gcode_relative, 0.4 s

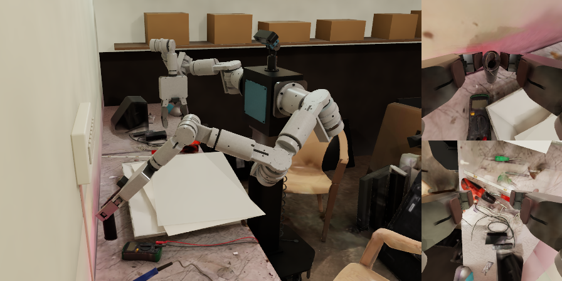R 360 -440 186, 1 2 -100, 100 -2 1, 101. L 874 332 144, 60 -37 -71, -52 -85 0, 38. Base. Camera 984 1630 876, -36 -87 -34, -93 38 0

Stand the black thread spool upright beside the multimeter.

T2 G91 G1 X2.2 Y-0.4 Z-12.9 A-0.1 B-0.2 C0.1 S36.9
